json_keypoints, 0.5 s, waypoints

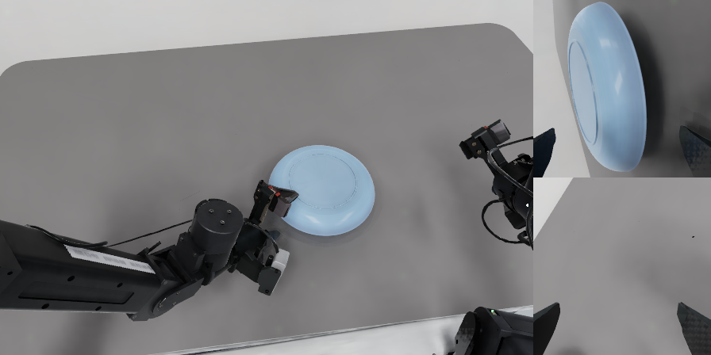R 262 -398 145, 77 -28 -58, -63 -52 -58, 89. L 265 -72 62, 53 -73 -43, -25 35 -90, 89. Camera -43 1 612, 58 -8 -81, -14 -99 0
{"right": {"points": [170.5, -364.5, 214.5, 296.7, -369.7, 176.7, 228.0, -427.0, 113.6]}, "left": {"points": [201.2, 15.4, 114.1, 251.2, -52.8, 13.0, 278.9, -91.1, 111.4]}}

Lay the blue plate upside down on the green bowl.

{"right": {"points": [170.5, -364.5, 214.7, 296.8, -369.6, 176.8, 228.0, -427.0, 113.7]}, "left": {"points": [183.0, 41.6, 191.4, 233.2, -27.9, 91.2, 260.0, -65.6, 190.6]}}
